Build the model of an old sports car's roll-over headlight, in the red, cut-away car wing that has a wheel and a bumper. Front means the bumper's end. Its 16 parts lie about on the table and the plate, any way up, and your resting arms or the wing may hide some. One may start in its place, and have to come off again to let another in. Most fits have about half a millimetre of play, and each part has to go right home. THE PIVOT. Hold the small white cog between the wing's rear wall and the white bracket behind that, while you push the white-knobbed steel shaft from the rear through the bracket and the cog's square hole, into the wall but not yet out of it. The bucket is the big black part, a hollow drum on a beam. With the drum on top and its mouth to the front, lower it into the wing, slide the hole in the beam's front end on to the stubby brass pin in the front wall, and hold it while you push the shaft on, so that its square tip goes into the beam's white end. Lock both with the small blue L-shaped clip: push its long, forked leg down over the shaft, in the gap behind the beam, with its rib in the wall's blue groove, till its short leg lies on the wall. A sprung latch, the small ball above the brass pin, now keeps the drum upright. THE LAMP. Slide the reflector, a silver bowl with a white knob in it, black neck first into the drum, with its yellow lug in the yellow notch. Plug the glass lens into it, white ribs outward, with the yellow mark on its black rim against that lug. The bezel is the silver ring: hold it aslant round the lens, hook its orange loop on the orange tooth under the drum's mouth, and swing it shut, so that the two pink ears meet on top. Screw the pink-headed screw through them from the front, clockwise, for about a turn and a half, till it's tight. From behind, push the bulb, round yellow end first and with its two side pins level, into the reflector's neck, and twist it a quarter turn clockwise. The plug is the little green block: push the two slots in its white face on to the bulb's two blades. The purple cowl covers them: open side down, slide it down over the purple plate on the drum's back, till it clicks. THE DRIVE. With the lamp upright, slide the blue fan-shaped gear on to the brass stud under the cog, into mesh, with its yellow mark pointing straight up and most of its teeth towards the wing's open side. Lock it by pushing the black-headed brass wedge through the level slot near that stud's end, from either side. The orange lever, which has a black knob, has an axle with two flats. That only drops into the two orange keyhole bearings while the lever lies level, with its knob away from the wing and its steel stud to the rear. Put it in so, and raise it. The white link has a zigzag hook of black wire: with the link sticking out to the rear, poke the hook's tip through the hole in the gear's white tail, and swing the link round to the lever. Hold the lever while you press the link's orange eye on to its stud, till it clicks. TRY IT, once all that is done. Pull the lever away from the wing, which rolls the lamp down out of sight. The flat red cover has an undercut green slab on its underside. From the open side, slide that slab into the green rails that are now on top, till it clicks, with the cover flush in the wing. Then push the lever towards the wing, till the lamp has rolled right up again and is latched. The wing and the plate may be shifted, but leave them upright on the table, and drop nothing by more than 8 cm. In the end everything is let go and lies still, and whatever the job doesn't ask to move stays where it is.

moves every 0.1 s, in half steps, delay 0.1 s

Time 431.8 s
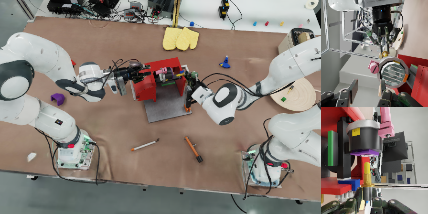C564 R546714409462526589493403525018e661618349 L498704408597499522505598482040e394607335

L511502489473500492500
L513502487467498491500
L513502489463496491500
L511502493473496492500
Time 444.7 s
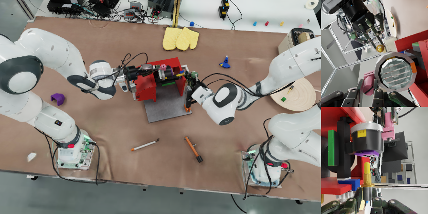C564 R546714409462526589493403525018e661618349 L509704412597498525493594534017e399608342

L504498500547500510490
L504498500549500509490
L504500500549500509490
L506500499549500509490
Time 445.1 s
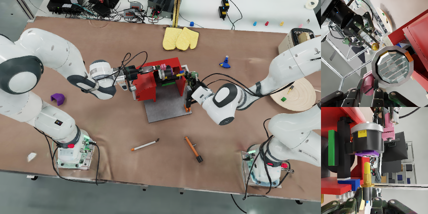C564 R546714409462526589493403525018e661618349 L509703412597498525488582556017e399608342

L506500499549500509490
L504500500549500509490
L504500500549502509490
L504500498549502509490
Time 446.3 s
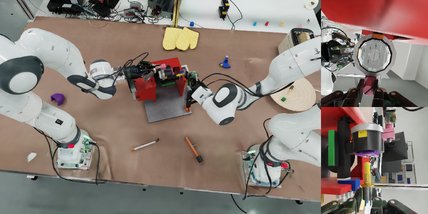C564 R546714409462526589493403525018e661618349 L510703412597498523478512597017e399608342

L504502498549502509490
L504502498549502509490
L504502498549502509490
L502502498549502509490
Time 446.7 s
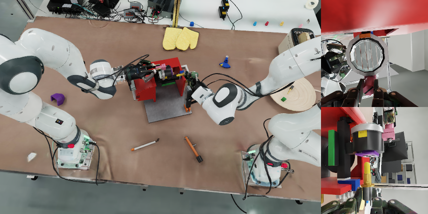C564 R546714409462526589493403525018e661618349 L510703411598498522478489597017e399608342

L502502498549502509490
L502502498549502509490
L502502500533502507490
L502502500518502502490
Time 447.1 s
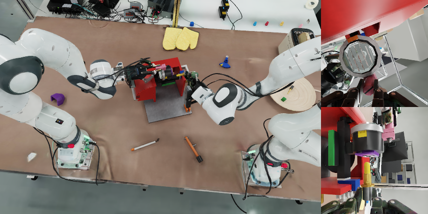C564 R546714409462526589493403525018e661618349 L510703411598499521480461590017e399608342

L500502502508502499490
hold
hold
hold
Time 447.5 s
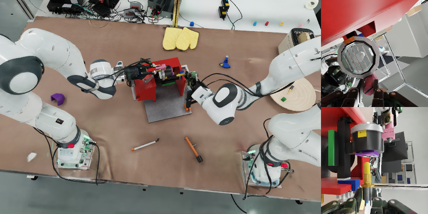C564 R546714409462526589493403525018e661618349 L510703411598499521481458589017e399608342

L500500502514500503490
L500500500527500506490
L500500500539500508490
L500500502543500510490
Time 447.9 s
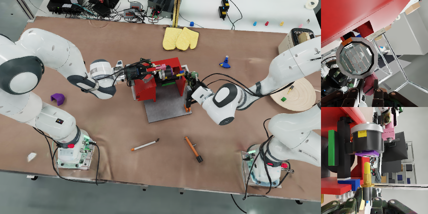C564 R546714409462526589493403525018e661618349 L510703411598499520482448584017e399608342

L500500504547500510490
L500500504547500510490
L502500504547500512490
L502502504547500512490
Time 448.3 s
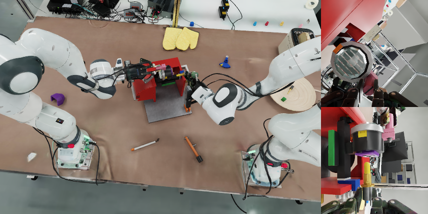C564 R546714409462526589493403525018e661618349 L510703411598499520485430570017e399608342

L503502506533498507490
L501500506518498504490
L501500506508498501490
L501500506
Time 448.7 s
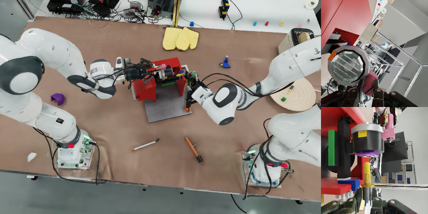C564 R546714409462526589493403525018e661618349 L510703410598500520488419558017e399608342

L501500506
L501500506
L501500506
L501500506
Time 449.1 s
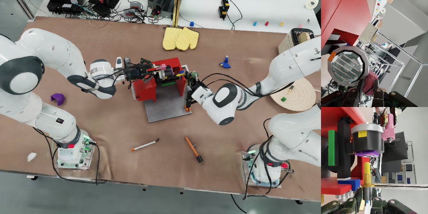C564 R546714409462526589493403525018e661618349 L510703411598500520488418557017e400608342

L501500506
L502500504
L502500504
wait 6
L500500502514500503490
L500500500529500505490
L500500500539500508490
L500500500543500510490
L500500502543500510490
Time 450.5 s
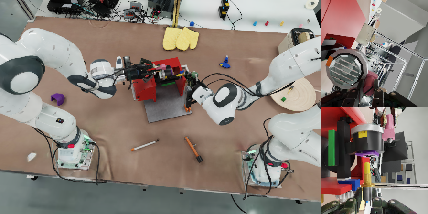C564 R546714409462526589493403525018e661618349 L510703411598500520491411545017e400608342

L500500502543500510490
L500500502545500510490
L500500502545500510490
L500500504547500512490
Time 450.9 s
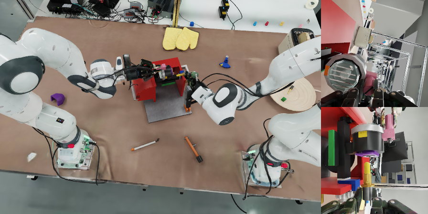C564 R546714409462526589493403525018e661618349 L510703411598501520496403524017e400608342

L500500504547500512490
L500500504535500509490
L499500506523500506490
L499500506512498503490
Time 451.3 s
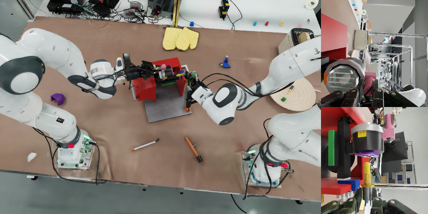C564 R546714409462526589493403525018e661618349 L511704410598501520500400505018e400608342

L499500506508498503490
L499500506508498503490
L499500506506498501490
L499500506506498501490
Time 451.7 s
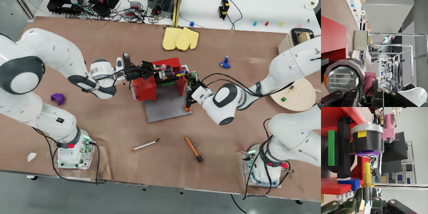C564 R546714409462526589493403525018e661618349 L511704410598501520500400503018e400608342

L499500506506498501490
L499500506506498501490
L499500506506498501490
L499500506
L499500506
L499500506
L499500506
L499500506
R497502506 L498500504498500500490
R495504514 L500500500492500499490
R490506525 L500500500492500499490
R485510536 L500500500492500499490
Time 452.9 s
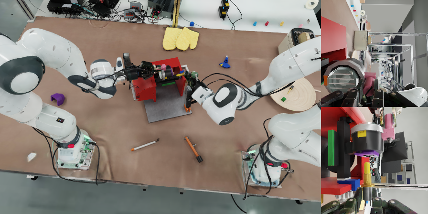C564 R546714410462526589493403525018e661618349 L511704410598501520500400503018e400608342

R479510538 L500498500494500499490
R473510537 L500498500494500499490
R471508531 L500498498
R472506527
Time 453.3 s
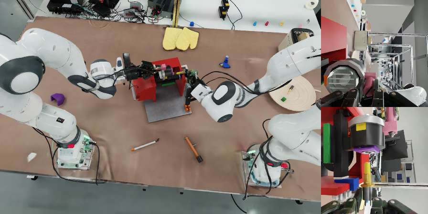C564 R546716415463525589494403525018e660619351 L511704410598501521500400504018e400608342

R476504520
R478502520
R480504520
R480504522
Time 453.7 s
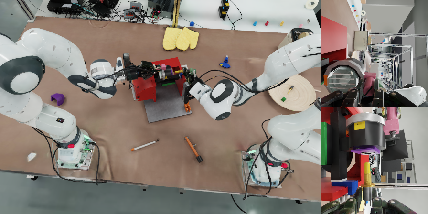C564 R544716417463525589494403525018e658619352 L511704411598501521500400505018e400608342

R480504520
R481502514
R483500510 L502500496
R484500505 L502500496
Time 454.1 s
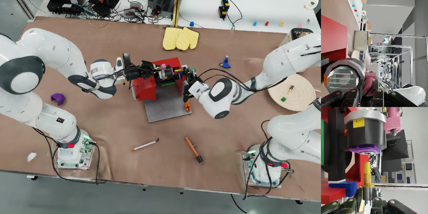C564 R544717419463525589494403525018e657620353 L511704411598501521499400506018e400608342

R484500505 L502500496
R484500505
R484500505
R486500505
R486500505
R489500507
R490500505
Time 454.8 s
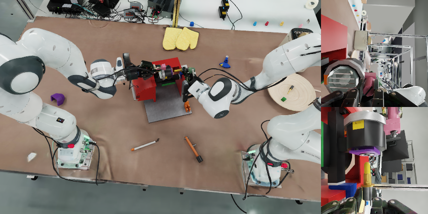C564 R543717419462526589494403525018e657620353 L511704411598501521499400506018e400608342

R490500505
R492500505
R492500505
R492500505
R492500505
R492500505
R492500505
R492498505
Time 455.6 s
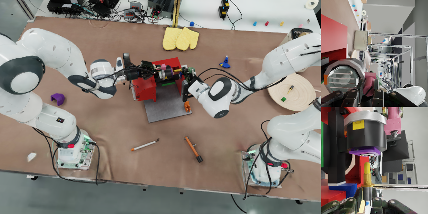C564 R543717419462526589494404526018e657620353 L511704411598501521499400506018e400608342

R494496503
R498496500
hold
hold
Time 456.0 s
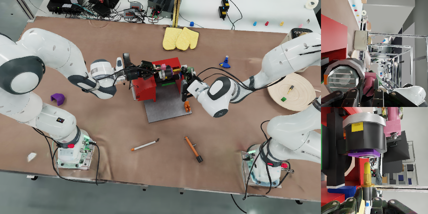C564 R542717419462526588494404526018e656620353 L511704411598501521499400506018e400608342

hold
R492498499
R484498496
R475498494
R471500493498500498490
R471500495
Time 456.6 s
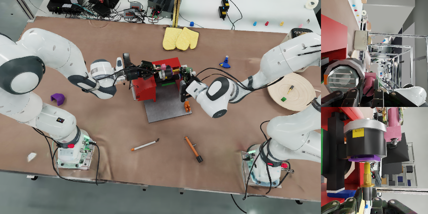C564 R539717419460526588493403525018e654620353 L511704411598501521499400506018e400608342

R473502494496504496490
R480504496504504498490
R486502497512504501490
R494502499518506502490
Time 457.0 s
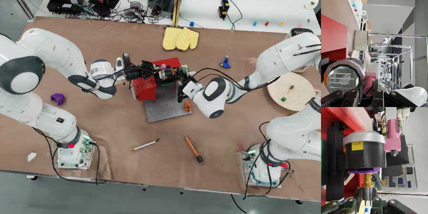C564 R534717418460525588493403524018e650621354 L511704411598501521499400506018e400608342

R496500496522504504490
R496500496525502506490
R493500495527500506490
R491500495527500506490e453516514
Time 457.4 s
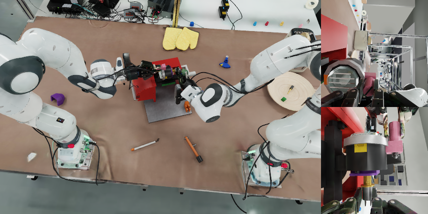C564 R534717418461515591495401514018e645622356 L511704411598501521499400506018e400608342

R489500495525500506490e449520517
R489500495516500504490
R492500497510500503490
R496502498
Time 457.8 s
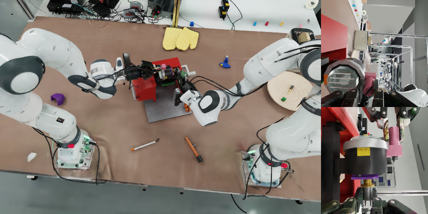C564 R532716417460504592498400503018e639623356 L511704411598501521499400506018e400608342

R496502498
R494502497500502500490
R490502497496502498490e491496493
R489502495502502500490e480506502
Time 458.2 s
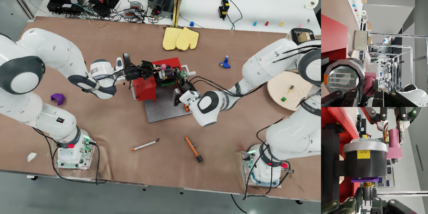C564 R532716417460503591498400503018e638623356 L511704411598501521499400506018e400608342

R487502495510504501490
R491502495504504500490
R494502497494504499490
R492502497500504498490e485500493
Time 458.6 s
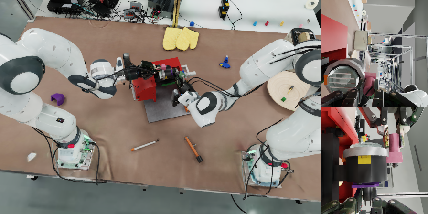C564 R530717417460502591499400501018e635624356 L511704411598501521499400506018e400608342

R489502495508504499490e472508501
R487502495504502500490
R485502493500502498490
R486502495
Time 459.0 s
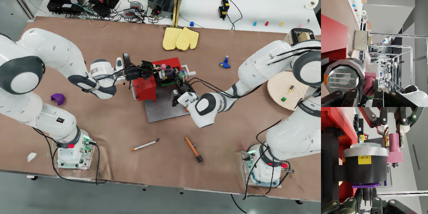C564 R530717417460500592500400500018e634624356 L511704411598501521499400506018e400608342

R486502495
R486502495
R486502495
R486502495
R486502495
R486502495
R486502495
R486502495
R486502495
R486502495
R486502495
R486502495
R484502496491500495490
R484502496487500495490
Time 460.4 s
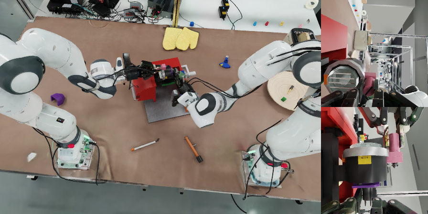C564 R530717417460500592499400500018e634623354 L511704411598501521499400506018e400608342

R484502496479500492490
R484502496471498491490
R484502496465498489490
R484502496465498487490
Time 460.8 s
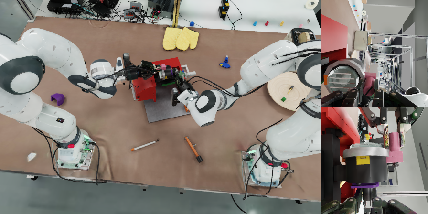C564 R530717417461511591498401511018e635620350 L511704411598501521499400506018e400608342

R483500494465498487490e520472458
R483500494465498487490e517478462
R483500494465498487490
R484500496465496487490
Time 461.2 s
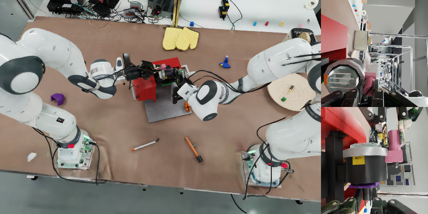C564 R530717417462528588494404528018e638615343 L511704411598501521499400506018e400608342

R484500496465496487490
R484500496465496487490
R484500496463496489490
R483500494463496489490
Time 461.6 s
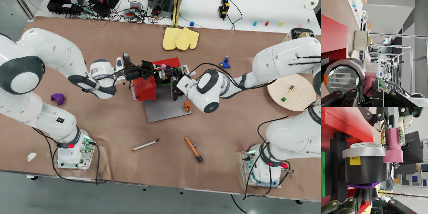C564 R530717417464544582489410543018e639613338 L511704411598501521499400506018e400608342

R483500494463496489490
R483500494463496489490
R483500494463494491490
R483500494463494491490
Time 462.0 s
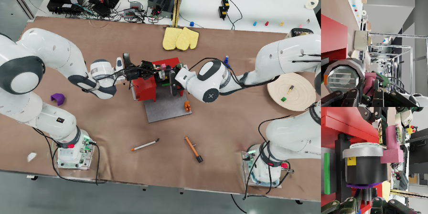C564 R530717417467559574485419557018e641613338 L511704411598501521499400506018e400608342

R483500494463494493490
R483500494461494494490
R484500496461494496490
R482500496459492496490
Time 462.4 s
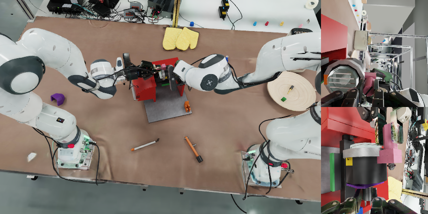C564 R530717416471569566483428568018e642613338 L511704411598501521499400506018e400608342

R482502496458492498490
R482502496456492498490e554538589
R482502496456492498490e555546595
R482502496455492496490
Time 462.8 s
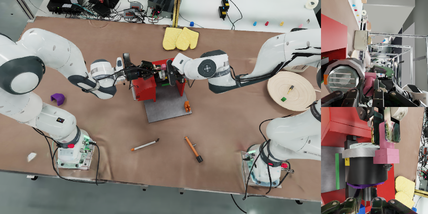C564 R530717416474580555480440578018e645614343 L511704410598501521499400506018e400608342

R482500496454492498490
R482500496452492498490
R482502496452492498490
R482500496452492498490
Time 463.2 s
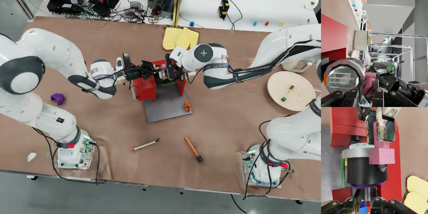C564 R530717416479589540479456587018e649619351 L511704410598501521499400506018e400608342

R482500496452492498490
R482500496452492500490
R482500496452492500490
R482500496452492500490
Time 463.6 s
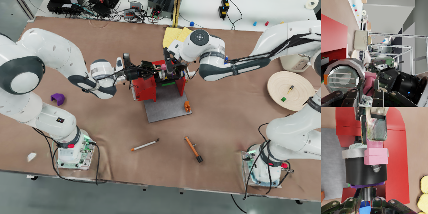C564 R530717416483596524479473594018e650624359 L511704410598501521499400506018e400608342

R482500496452490500490
R482500496452490500490
R482500496450490501490
R482500496450492501490
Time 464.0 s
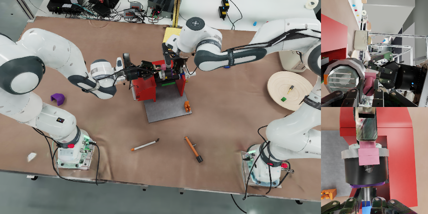C564 R530717416486599510479487597018e649629365 L511704410598501521499400506018e400608342

R482500498454492502490
R482500498458492504490
R482500498467492507490
R482500498471492509490
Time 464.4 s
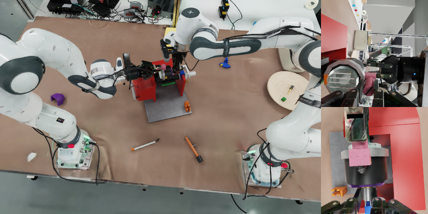C564 R530717416491599495479503598018e646634370 L511704410598501521499400506018e400608342

R482500498477492510490
R482500498481492512490
R482502498483492512490
R482502498483492512490
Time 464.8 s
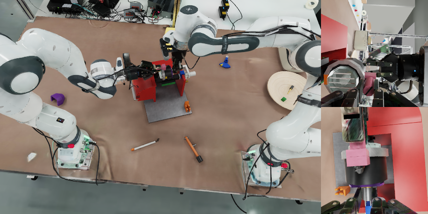C564 R530717416492599491479507598018e645636371 L511704411598501521499400506018e400608342

R482502498483492512490
R482502498483492512490
R482502498483492512490
R482502498483492512490
R482502498483492512490
R482502496487494511490
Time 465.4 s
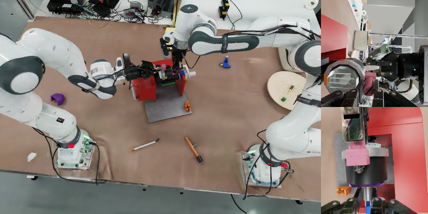C564 R530717416491599489478509597018e645637372 L511704411598501521499400506018e400608342

R482502496491496509490e501516512
R484502496495498509490 L502500496
R484500496497498506490 L502500496
R484500496497498506490 L502500496
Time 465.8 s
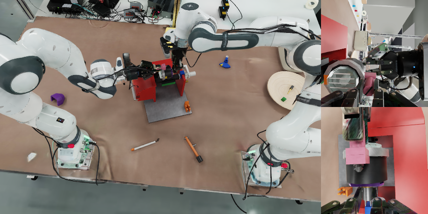C564 R530717416490598485476512596018e645639373 L510704411598501521499400507018e400608342

R484502496497498506490 L502500496
R490500497499498506490 L502500496
R496500500503498508490 L502500496
R496500500503498506526 L501500494
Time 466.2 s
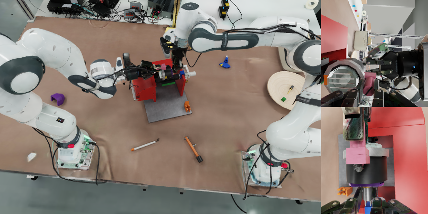C564 R530717416489598485476512596018e645639373 L510704411598501521499400507018e400608342

R496500500503498506526 L501500494
R496500500503498506526 L501500494
R502506496500498504519
R513520485498496498507
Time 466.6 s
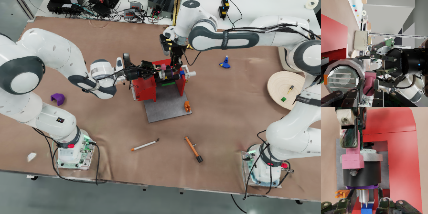C564 R527714419485598487477509597044e645639373 L511704411598501521499400507018e400608342

R516528478498496496500
R518528476498496496500
R518528476498496496500
R518528476498496496500
R518528476498496496500
R518528476498496496500
R516528476498496496500
R514524481 L500498500502500500514
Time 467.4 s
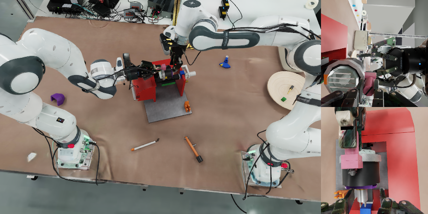C564 R528716418485598486476510597044e646638373 L511704411598501521499400507018e400608342

R511514487 L498498502500500500509
R510494495 L498498502500500500509
R510476499 L497498506
R520456502 L493502509
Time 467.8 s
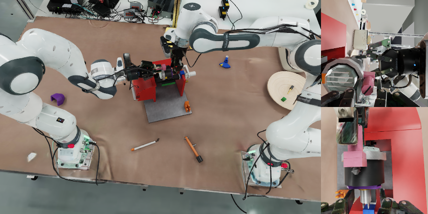C564 R529717417486598486475510596044e647638373 L511703410598500520499400506027e400608341

R531440505 L489504513
R562446500489496487500 L487504515
R590458494480494478500 L487504515
R578474493482494480500 L487504515
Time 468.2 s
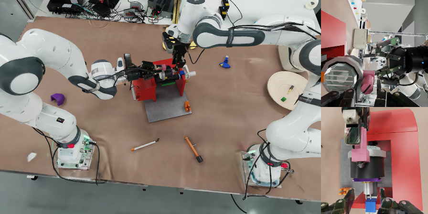C564 R534710417487598482474514596044e649637373 L512703409598500519499400506027e400608341

R579488491480494480500 L487504515
R583500484478496480500 L487504515
R596508479474494476500e502494496 L489504513
R603512480470496477500e506496497 L489504507
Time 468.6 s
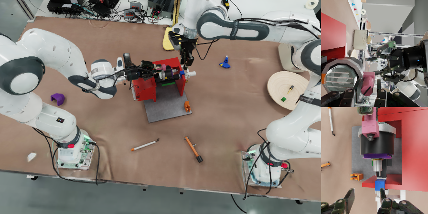C564 R545709415496596472474526593044e651637373 L511703411598500521499400506027e400608342

R607514482470498479500 L490504501
R607514482470500479500 L489502495
R583506484478500484500 L491502493
R583506482476502484500 L485502489
